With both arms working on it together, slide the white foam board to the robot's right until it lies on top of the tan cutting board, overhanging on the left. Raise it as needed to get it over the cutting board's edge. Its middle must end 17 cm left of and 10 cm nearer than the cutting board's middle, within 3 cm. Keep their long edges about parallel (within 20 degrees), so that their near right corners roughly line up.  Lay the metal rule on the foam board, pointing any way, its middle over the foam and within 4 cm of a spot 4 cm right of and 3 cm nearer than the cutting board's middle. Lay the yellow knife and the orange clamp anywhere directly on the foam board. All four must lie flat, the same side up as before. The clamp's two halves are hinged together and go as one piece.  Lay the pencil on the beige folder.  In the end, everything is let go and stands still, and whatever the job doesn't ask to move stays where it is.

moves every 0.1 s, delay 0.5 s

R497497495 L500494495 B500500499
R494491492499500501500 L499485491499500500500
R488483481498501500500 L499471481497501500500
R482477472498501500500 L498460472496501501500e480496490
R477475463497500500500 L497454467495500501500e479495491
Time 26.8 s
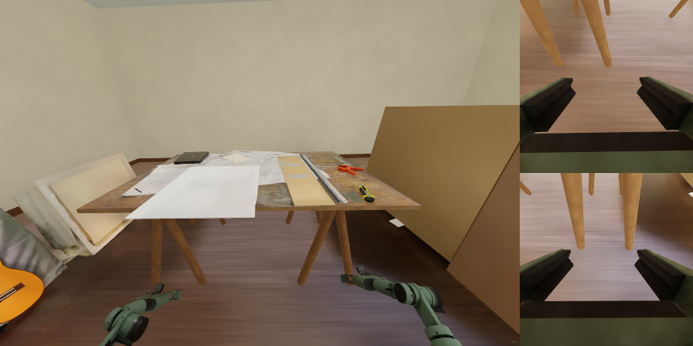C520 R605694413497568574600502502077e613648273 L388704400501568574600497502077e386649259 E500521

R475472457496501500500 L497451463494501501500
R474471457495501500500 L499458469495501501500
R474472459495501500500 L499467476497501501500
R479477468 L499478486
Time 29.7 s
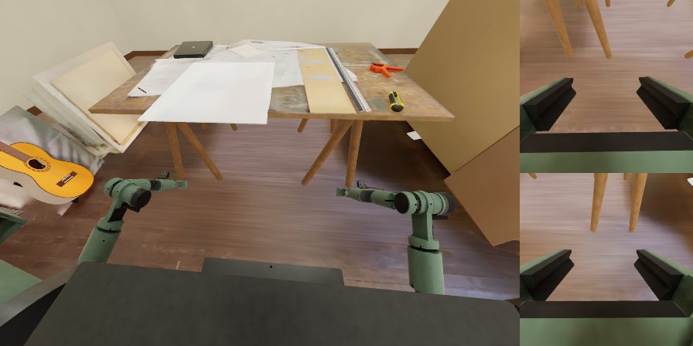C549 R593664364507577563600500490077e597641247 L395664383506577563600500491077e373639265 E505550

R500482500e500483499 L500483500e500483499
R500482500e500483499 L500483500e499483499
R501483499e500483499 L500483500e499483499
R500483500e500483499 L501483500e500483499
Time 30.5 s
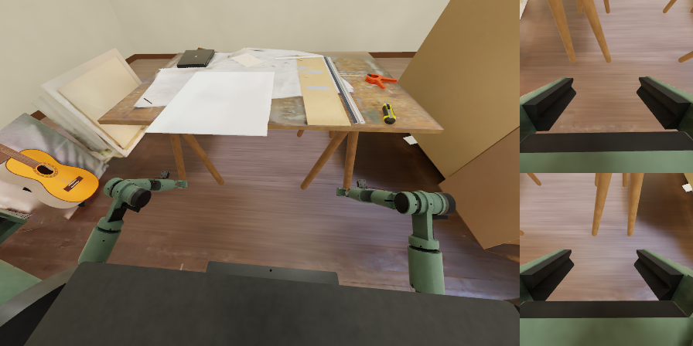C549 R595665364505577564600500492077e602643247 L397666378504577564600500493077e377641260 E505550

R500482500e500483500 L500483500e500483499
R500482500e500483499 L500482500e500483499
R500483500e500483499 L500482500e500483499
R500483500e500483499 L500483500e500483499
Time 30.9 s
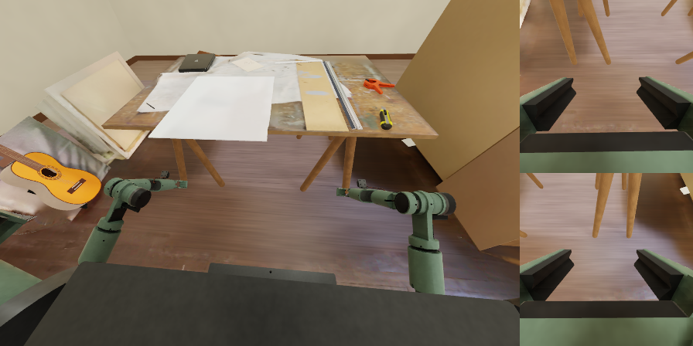C549 R597665361506577564600500491077e602643243 L400666378506577563600500491077e378640260 E505550

R501482500e500483500 L500483500e500483499
R500482500e500483500 L500482500e499483499
R500483500e501483499 L500482500e500483499
R500483500e501483499 L500483500e500483498
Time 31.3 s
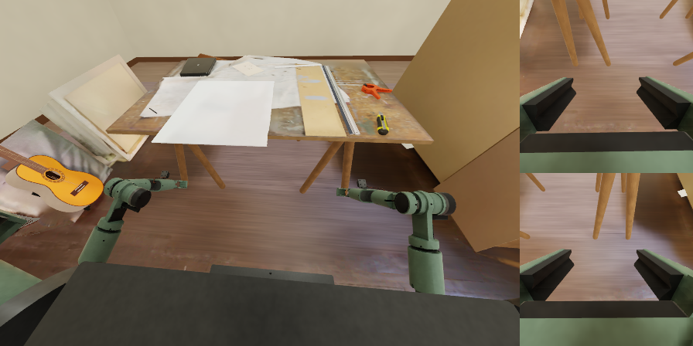C550 R597666362506577564600500491077e602644245 L399667379505577563600500492077e378641261 E505550

R500483500e500483500 L500483500e499483499
R500482500e500483500 L500482500e500483499
R500482500e500483500 L500482500e500483499
R500483500e500483499 L500483500e500483498
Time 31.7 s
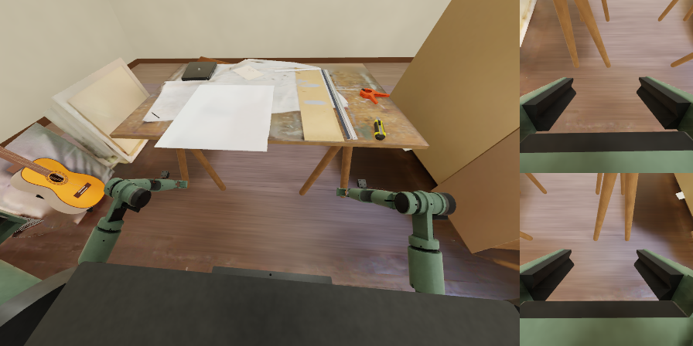C549 R594661364507577564599500489077e597638247 L397661384506577563600500490077e373636267 E505550

R500483500e500483499 L500483500e500483498
R500482500e500483500 L500482500e500483498
R500482500e500483500 L500483500e499483499
R500482500e500483500 L500483500e499483498
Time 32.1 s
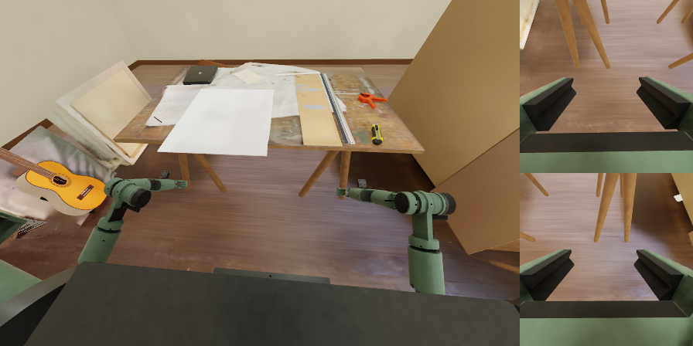C549 R591664366506577564600500491077e596642249 L393665382505577564600500492077e372639264 E505550

R500482500e500483499 L500482499e500483498
R501483500e500483499 L500482500e500483499
R500483500e500484499 L500483500e500484499
R500482500e500484500 L500483500e500484499
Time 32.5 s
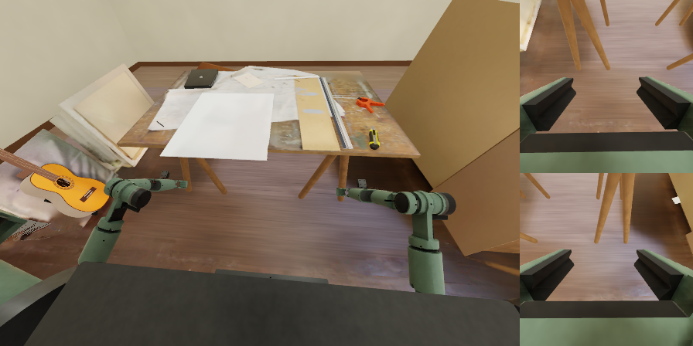C549 R596665363506577564600500491077e601643246 L398665380505577563600500492077e376640263 E505550

R500482500e500483500 L500483500e500483498
R500483500e500483499 L500483500e499483498
R500483500e500483499 L500482500e499483499
R500483500e500483499 L500482500e500483498
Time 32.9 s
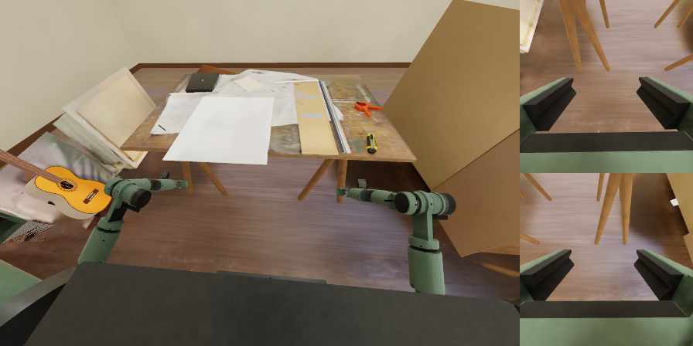C549 R594665367506577564600500491077e600643250 L396665383505577564600500492077e375640265 E505550

R500482500e500483500 L499483500e500483498
R500482500e500483500 L500483500e500483498
R500483500e500483500 L500483500e500483498
R500483500e500483500 L500482499e500483498
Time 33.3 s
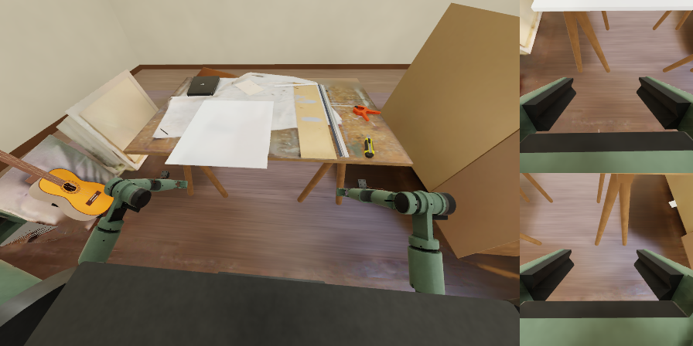C549 R598664362506577564600500491077e603642245 L401664380505577563600500492077e379639262 E505550

R500482500e500483500 L500483499e499483498
R500482500e500483500 L500483500e499483499
R500483500e500483500 L500482500e500483499
R500482500e500483500 L500482500e500483499
